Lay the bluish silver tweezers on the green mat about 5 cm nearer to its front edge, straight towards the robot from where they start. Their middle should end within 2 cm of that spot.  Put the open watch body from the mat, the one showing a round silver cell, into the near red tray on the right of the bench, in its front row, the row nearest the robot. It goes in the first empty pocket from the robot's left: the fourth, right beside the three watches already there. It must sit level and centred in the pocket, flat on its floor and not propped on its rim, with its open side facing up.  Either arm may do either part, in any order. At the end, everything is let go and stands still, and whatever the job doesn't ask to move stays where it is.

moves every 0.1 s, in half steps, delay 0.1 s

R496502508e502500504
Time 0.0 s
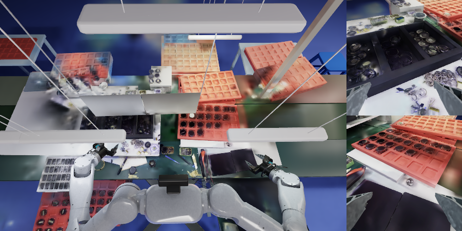C564 R625780318459560569587501550082e613701222 L403778344531558575592499462083e398735220

R485506527e509500518
R465514554498496502500e518500537
R440524577494492502500e527502559
R415534596492492502500e530504578
R389542604492490502500e531508594
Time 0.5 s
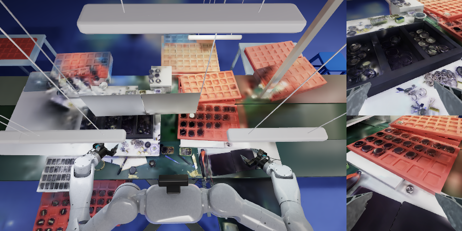C564 R618784331459561568586502550082e616701230 L403778344531558575592499462083e398735220

R363552601490486499500e527512607
R337562590486484499500e520516621
R314568573484480497500e509522631
R295572548482478495500e497528636
R283576517480476493500e483534635
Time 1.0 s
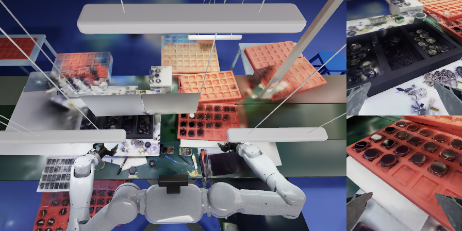C564 R587796353456568559583505556082e621704255 L403778344531558575592499462083e398735220

R280570491482472491500e469536635
R285556471487470489500e457540628
R294550446489470487500e446542617
R310542424491468488500e439542607
R328532413493468488500e433542593
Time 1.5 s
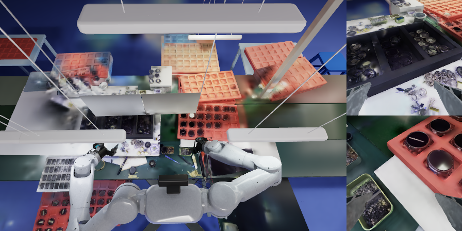C564 R537813352456580540571504570082e614713287 L403778344531558575592499462083e398735220

R352522412495470490500e434538577
R376512416496472492500e437534563
R404504427498476492500e446526547
R431502442498482496500e458520532
R458500464500490498500e475512519
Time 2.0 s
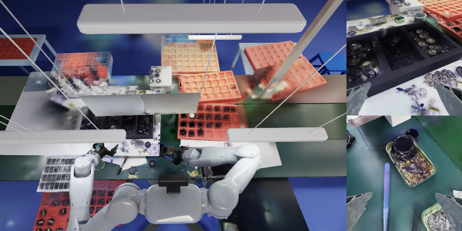C564 R503819331457586526552500585082e598722305 L403778344531558575592499462083e398735220

R483500485e490506507
R494500492
hold
hold
hold
R498510496500500500460
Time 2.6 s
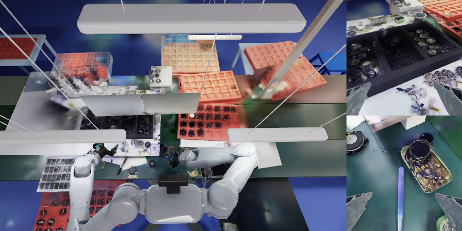C564 R499819328457587525550499587082e595724307 L403778344531558575592499462083e398735220

R496520496500500500460
R496528496500500500460
R498528496500500500476
R500528496498500500489
R498526496
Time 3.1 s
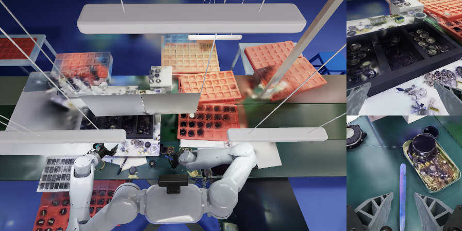C564 R499824327457587525550500587026e593726308 L403778344531558575592499462083e398735220

R500518498
R500512498
R500512500
R498512500
R500512498
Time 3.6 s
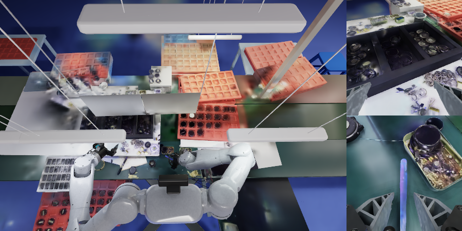C564 R499827327457587525550500587025e592728308 L403778344531558575592499462083e398735220

R500506500500500500474
R500504498500500500474
R502502496500500500489
R502502498500500500493
R502502498500500500493
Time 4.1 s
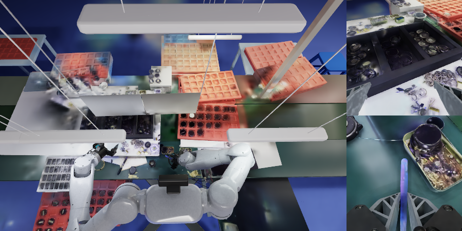C564 R498828328457586525550500587008e592728308 L403778344531558575592499462083e398735220

R502502498500500500493
R502496498
R502488498
R502480492
R501474486
R501474480
R501476480
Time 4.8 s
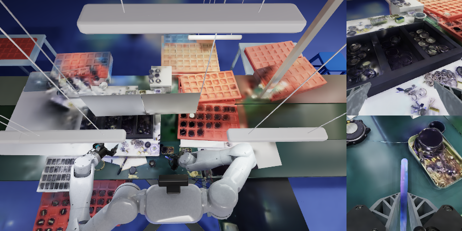C564 R499824325457587525550500587008e593727307 L403778344531558575592499462083e398735220

R501486490
R500496498
hold
hold
R502500492
R503500482
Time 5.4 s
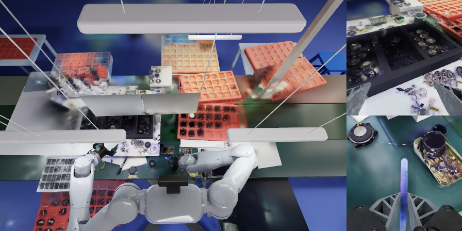C564 R499822322457586525550500587008e595727306 L403778344531558575592499462083e398735220

R502504470
R500506468
R500514470
R499518474
R501522482
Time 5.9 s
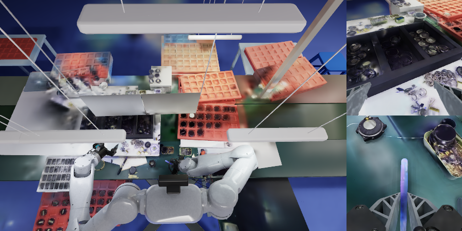C564 R499823316457586525550500587008e595728305 L403778344531558575592499462083e398735220

R501524490
R500520496
R498514496
R498506498500498500516
R500502498500498500516
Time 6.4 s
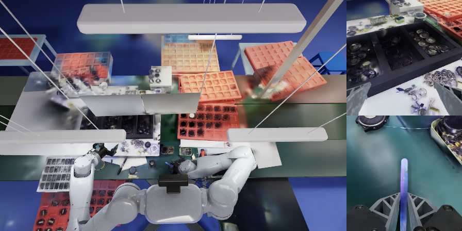C564 R499827315457587525550500587009e594731305 L403778344531558575592499462083e398735220

R500502500500500500511
hold
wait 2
R500492500
R500484500
R488462497498490496539
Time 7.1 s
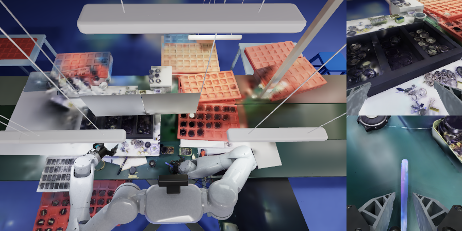C564 R499827314457587525549500587022e593730306 L403778344531558575592499462083e398735220

R478444495496480494539
R458430494496472492525
R450428489497468490506
R460450496500480496500
R482480501502494500500
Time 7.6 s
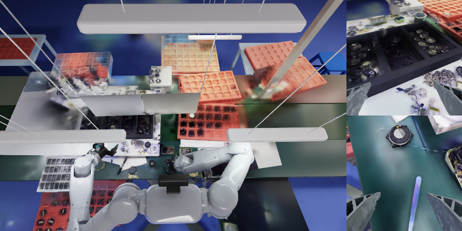C564 R492814312460591513532501595061e590724311 L403778344531558575592499462083e398735220

hold
hold
hold
R496498500502498502500e500500500
R486496501502494504500e494500504
R472494501504488506500e488500507
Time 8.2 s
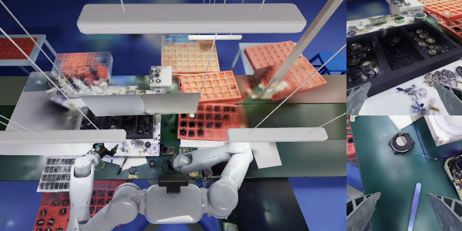C564 R491812312460590513530500595061e589723313 L403778344531558575592499462083e398735220

R460492504507484510500e479500513
R446490501509478512500e475500517
R440488497509472512500e469500518
R432486491511466515500e463500520
R429484486513460517500e459498522
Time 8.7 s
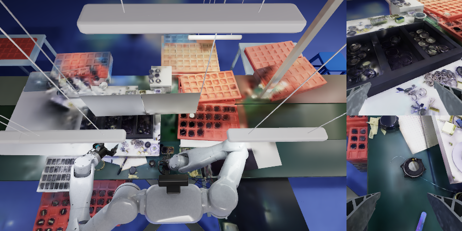C564 R478810311448585509510495599061e582723316 L403778344531558575592499462083e398735220

R429488476513454515500e453498522
R434490469515450511500e449496523
R440494461516446509500e443496521
R448500457518440505500e441494521
R462508458522438499500e439494519
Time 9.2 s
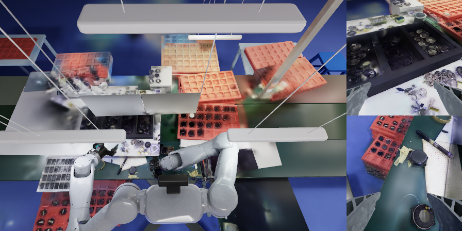C564 R461807303438578493466481592061e570722321 L403778344531558575592499462083e398735220

R472514461524438495500e437494515
R486522465524436491500e437492513
R497528478527438487500e435490511
R504532492531440484500e438490507
R512534507533442482500e438490505
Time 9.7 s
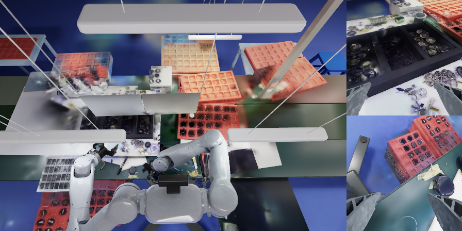C564 R458812294453586479420469551061e555721325 L403778344531558575592499462083e398735220

R515532521535446478500e440488503
R518528537537452476500e442490499
R514518547537456478500e446490497
R511512555537462478500e450490495
R507506558535468478500e454490494
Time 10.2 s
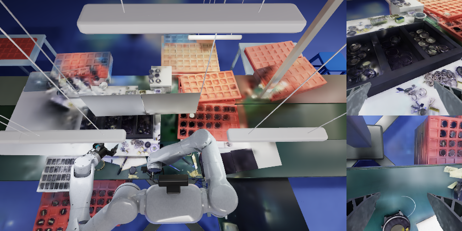C564 R462819303480598494402480500061e541718325 L403778344531558575592499462083e398735220

R505500554531472482500e460492494
R501494552529478483500e468492494
R502492544525484487500e474494495
R498492532516488491500e480496495
R501496520510494495500e488498497
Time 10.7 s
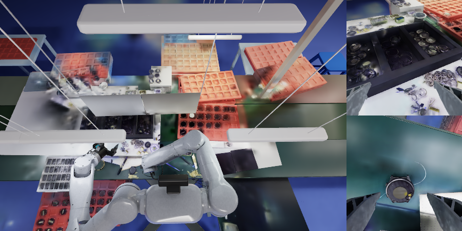C564 R464819316493598517403497476061e532717324 L403778344531558575592499462083e398735220

R497498510e494498500
hold
hold
R504500504
R504500504
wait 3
R502510504
R502518504
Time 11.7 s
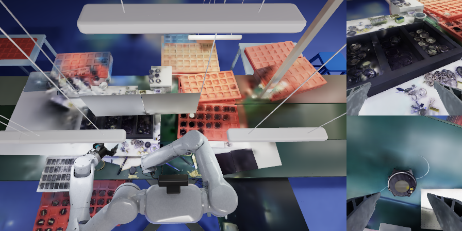C564 R464819318495598520403500475061e531716323 L403778344531558575592499462083e398735220

R502524502
R500524500
R500524498
R498522496e502528494
R498518496e504528494
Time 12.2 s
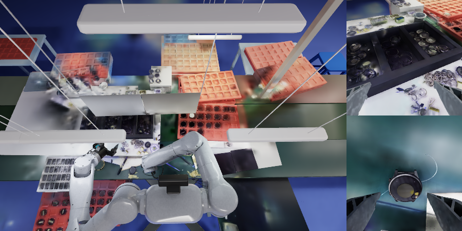C564 R464824319495598521403500475061e531719323 L403778344531558575592499462083e398735220

R500516494
R500510496
R498506498
R498504498498500500460
R498502498500500500460
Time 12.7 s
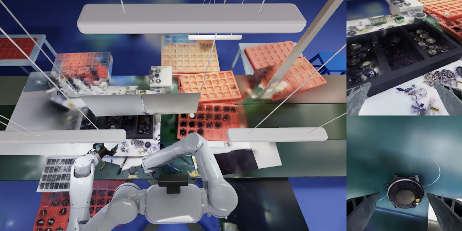C564 R465827319495598520403500475054e531723322 L403778344531558575592499462083e398735220

R498500496500500500460
R498500496498500500460
R498500496498500500460
R498500496500500500460
R498492496
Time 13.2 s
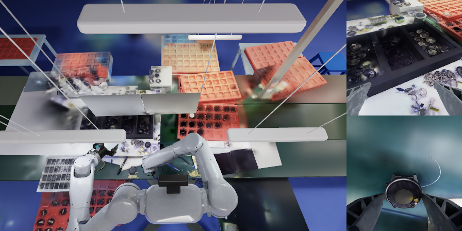C564 R464827319495598520403500475046e531722322 L403778344531558575592499462083e398735220

R498484498
R514462495500506500490e526488509
R531444490500510500490e541480516
R551432489500516502490
R564426493500522502490
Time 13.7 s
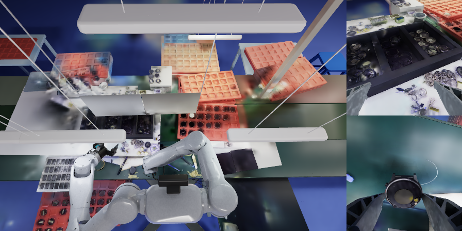C564 R468818316496598520402500480046e536720324 L403778344531558575592499462083e398735220

R572428498500524500490
R572432502500524500490
R572434506502522500490
R572432508502524500490e564436503
R544458506500514500490e538452502
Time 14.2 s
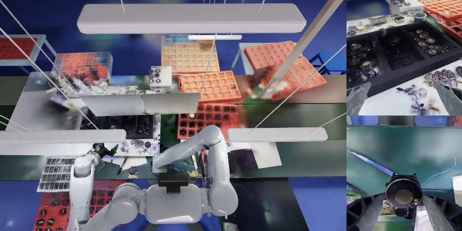C564 R486801314501598520400500501046e552710327 L403778344531558575592499462083e398735220

R513484513
R502498504
hold
hold
R502500508e506498500
R504506532504500502490e514498499
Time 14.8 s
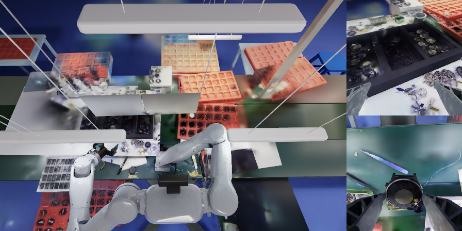C564 R490798315501598520400500505046e556705327 L403778344531558575592499462083e398735220

R509512565508500504490e528496497
R519516595508500504490e540494494
R534518618510500505490e553492491
R555520637510502505490e563492487
R581522642508502502490e569492483
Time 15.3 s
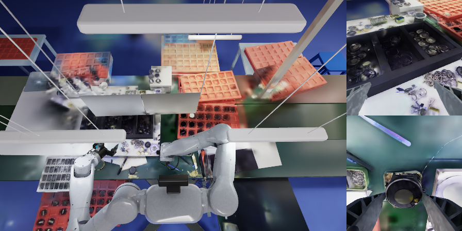C564 R493801336496597526400496501046e565704326 L403778344531558575592499462083e398735220

R607522644508502500490e571492478
R629522635e573492474
R650522618502504496490e572492470
R667520599498504494490e570492465
R677516573492504494490e568494463
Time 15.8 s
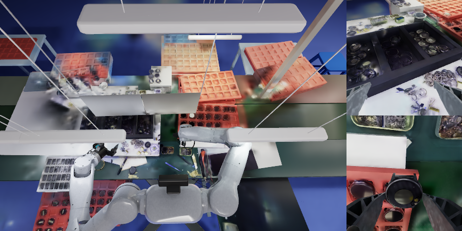C564 R522808367495596528400495498046e582702320 L403778344531558575592499462083e398735220

R678512551490508495490e562494461
R669512529490510495490e556496463
R654508510490510495490e546498464
R628506498490508495490e538498470
R596502495492508498490e525498477
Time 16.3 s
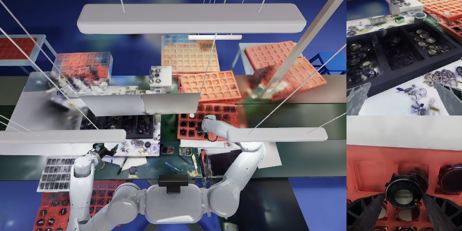C564 R562811375499598518400499502046e595701311 L403778344531558575592499462083e398735220

R556500497494506500490e515500487
R526498501e506500494
R506498502
hold
hold
